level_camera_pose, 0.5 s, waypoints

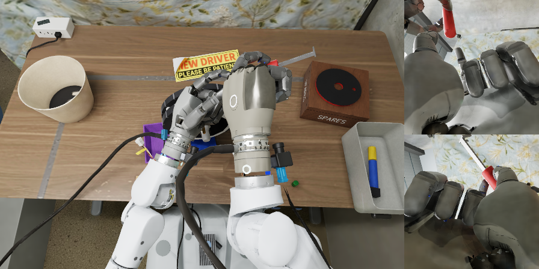R 123 386 306, 65 25 72, 40 69 -60, 17, tips -33 -159 232, -31 -185 232, -9 -152 134, 12 -153 130, 32 -156 123. L 49 429 302, 80 -59 4, 16 28 95, 36, tips -55 146 228, -55 193 229, -23 155 128, -2 156 126, 18 165 120. Camera 823, 0 91 41, 100 0 0
R531596327565525572540569440017t500500500i500500500m500500500r500500500l500500500 L512607326580441504516528595036t500500500i500500500m500500500r500500500l500500500

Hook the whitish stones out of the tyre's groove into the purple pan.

R531596327565524572540569440000 L519605327579439503518527595038t500501500
